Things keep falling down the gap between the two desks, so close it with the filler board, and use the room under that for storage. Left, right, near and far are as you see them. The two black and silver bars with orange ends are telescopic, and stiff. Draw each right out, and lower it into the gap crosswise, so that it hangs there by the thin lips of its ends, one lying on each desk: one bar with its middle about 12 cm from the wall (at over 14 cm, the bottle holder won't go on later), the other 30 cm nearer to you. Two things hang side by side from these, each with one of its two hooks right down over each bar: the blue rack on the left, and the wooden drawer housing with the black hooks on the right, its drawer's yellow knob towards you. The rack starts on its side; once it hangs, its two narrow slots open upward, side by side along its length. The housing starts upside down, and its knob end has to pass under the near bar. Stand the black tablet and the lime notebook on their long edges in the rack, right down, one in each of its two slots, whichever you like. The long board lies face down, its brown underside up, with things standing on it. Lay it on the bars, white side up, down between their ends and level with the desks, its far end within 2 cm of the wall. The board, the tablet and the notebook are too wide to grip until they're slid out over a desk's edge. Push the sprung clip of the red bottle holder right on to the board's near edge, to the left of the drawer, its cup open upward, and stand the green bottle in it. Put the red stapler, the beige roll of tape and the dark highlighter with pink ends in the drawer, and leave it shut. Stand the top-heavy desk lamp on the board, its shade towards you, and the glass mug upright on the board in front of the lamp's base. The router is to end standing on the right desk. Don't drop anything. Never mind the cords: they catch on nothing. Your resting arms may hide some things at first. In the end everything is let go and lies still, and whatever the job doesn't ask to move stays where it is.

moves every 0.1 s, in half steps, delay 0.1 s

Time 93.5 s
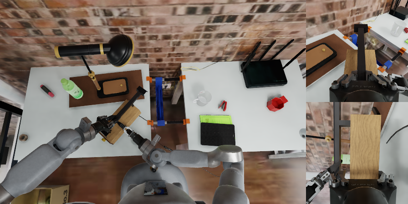C572 R453763310424510565511599497078e595728255 L454750313554567551575488435022e362661209

R502510502 L502494504
R504510500 L502494504
R504510500 L504494502
R502508500 L504494502
R522504480 L504494502
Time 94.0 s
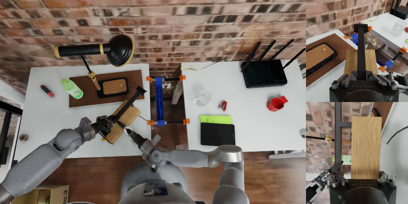C572 R453763311425511565511599496081e595728255 L454751313554567551576488436022e362661209

R539498467 L504494502
R539500461 L504496500
R520496474e524510456
R516496479e520514450
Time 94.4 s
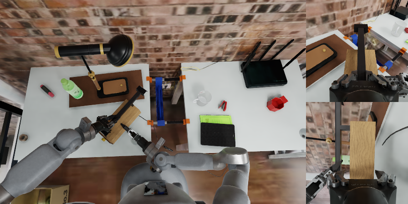C572 R459762306425511565512599496081e601727252 L454750313554566552576488435022e362661209

R523500482
R521500482
R515496485
R511496485e513508463
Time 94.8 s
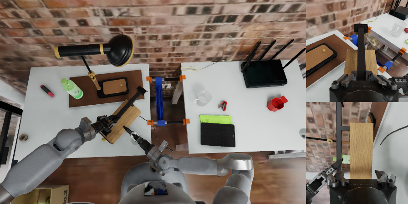C572 R463762303425512565512599496081e605728245 L454750313554566552575488435022e362661209

R511498485e512512455
R513502489
R513500491
R511498491
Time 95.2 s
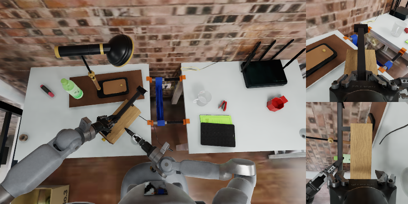C572 R465762300425512565512599496081e607729239 L454750313554566552576488435022e362661209

R505498494e504504478
Re500508480
hold
hold
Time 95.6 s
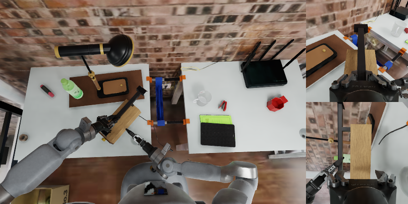C572 R466762299425512565512599496081e608729236 L454750313554566552576488435022e362661209

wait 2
L496500502e500500500
L490500505500496502490e500500496
L479502510502494502490e499502490
L469502511502492504490e501504482
L459506513502488504490e500508478
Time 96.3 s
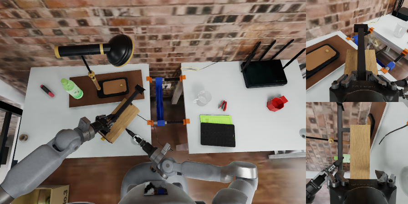C572 R466762299425512565512599496081e608729236 L452749315552566554577490438022e362662208

L453508516502484504490e502512474
L453508516502482504490e502518472
L453508516504482504490e504524470
L461508515504482502490e504530472
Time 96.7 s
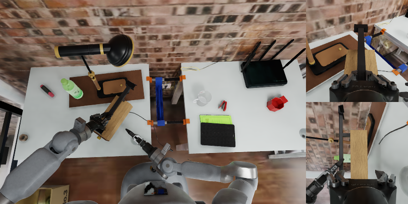C572 R466762299425512565512599496081e608729236 L442750318544565562585493447022e362665202

L469508515504482500490e506538473
L479506518504484498490e508546477
L491508517504484496490e509552485
L504508522506486496490e511558493
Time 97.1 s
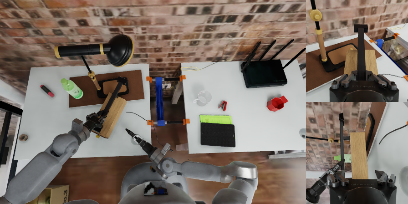C572 R466762299425512565512599496081e608729236 L436751322536563569591494459022e364673197

L522508522505488494490e512564503
L540504525505492492490e515566513
L556498526505496492490e516566525
L571494528505498492490e519564537
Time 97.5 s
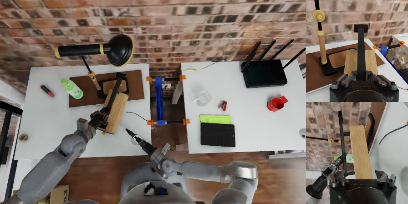C572 R466762299425512565512599496081e608729236 L442752328533558575594490466022e366686199

L583488529505502494490e520560547
L594482526508506495490e521554555
L600476526508508495490e521548562
L604472522508512495490e521540566
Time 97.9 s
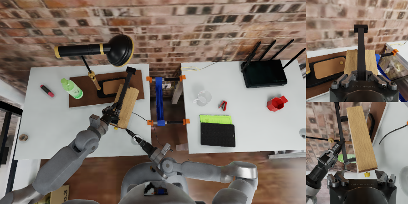C572 R466762299425512565512599496081e608729236 L458749334536553577593487465022e371698208

L602468518510512499490e522530568
L595470514510512503490e522522570
L591468509508514503490e520514569
L583466505508514503490e519508565
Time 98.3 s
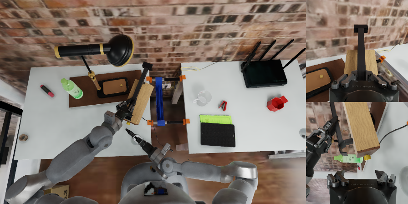C572 R466762299425512565512599496081e608729236 L478743338542547577590489457022e375704222

L571470504508512503490e517502557
L560476501508510505490e516500551
L548482500508508505490e513498541
L534488499506506503490e508496529
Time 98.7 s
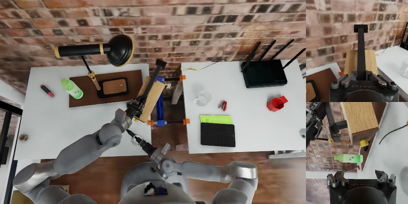C572 R466762299425512565512599496081e608729236 L492737339547544576587494450022e378705233

L520492498504504504490e505498518
L508494499e503500508
hold
hold
